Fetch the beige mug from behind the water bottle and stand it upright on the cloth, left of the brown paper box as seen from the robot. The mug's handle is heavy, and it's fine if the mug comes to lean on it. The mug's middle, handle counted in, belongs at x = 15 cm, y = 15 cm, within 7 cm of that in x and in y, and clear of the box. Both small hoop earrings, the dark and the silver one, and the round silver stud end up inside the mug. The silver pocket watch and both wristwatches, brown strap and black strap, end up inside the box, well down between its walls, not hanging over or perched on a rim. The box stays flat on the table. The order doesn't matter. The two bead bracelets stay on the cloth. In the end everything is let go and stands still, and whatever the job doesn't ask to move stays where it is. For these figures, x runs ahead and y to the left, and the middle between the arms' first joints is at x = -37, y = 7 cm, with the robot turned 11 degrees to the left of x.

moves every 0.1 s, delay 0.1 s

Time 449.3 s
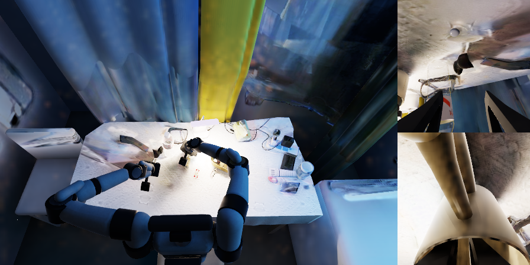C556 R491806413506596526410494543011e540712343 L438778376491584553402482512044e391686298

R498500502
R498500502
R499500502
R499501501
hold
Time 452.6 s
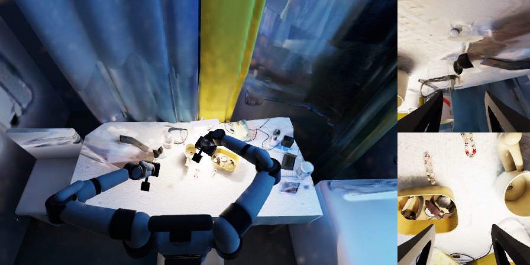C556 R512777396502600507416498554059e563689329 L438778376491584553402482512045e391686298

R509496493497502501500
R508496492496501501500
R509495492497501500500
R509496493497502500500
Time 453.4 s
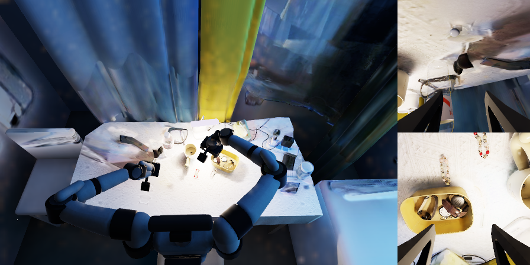C556 R518774393501600502418499557059e566687325 L438778376491584553402482512045e391686298

R505497494497501501500
R505498495
R503499496
R501499497
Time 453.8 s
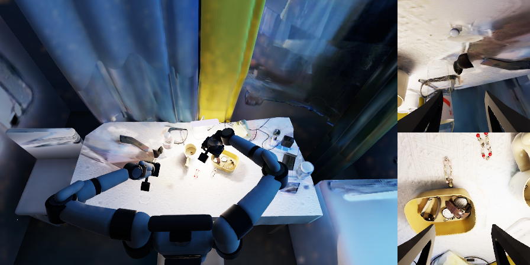C556 R519774392500600501418500558059e567686324 L438778376491584553402482512045e391686298

R501499497
R501499497
R501499497
R501499498
hold
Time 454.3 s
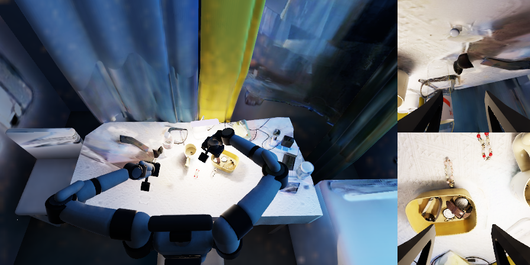C556 R519774391500600500419500558059e567686324 L438778376491584553402482512045e391686298

hold
hold
hold
hold
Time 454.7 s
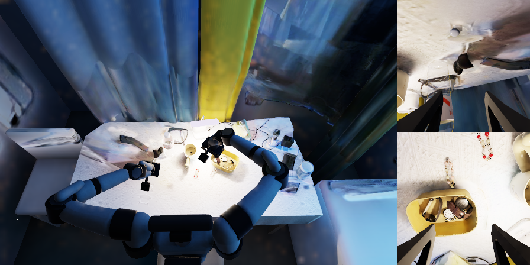C556 R519773391500600500419500558059e567686324 L438778376491584553402482512045e391686298

hold
hold
hold
hold
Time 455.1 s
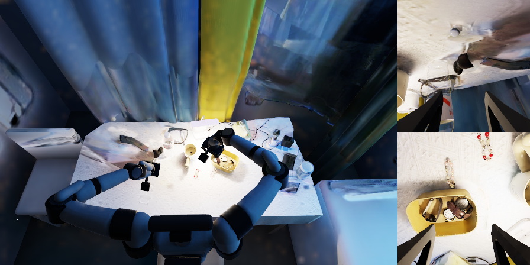C556 R519773391500600500418500558059e567686324 L438778376491584553402482512045e391686298

hold
hold
hold
hold
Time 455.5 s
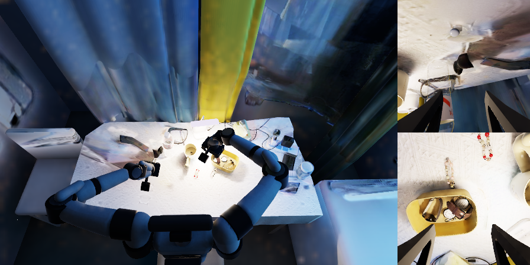C556 R519773391500600500418500558059e567686324 L438778376491584553402482512045e391686298

done
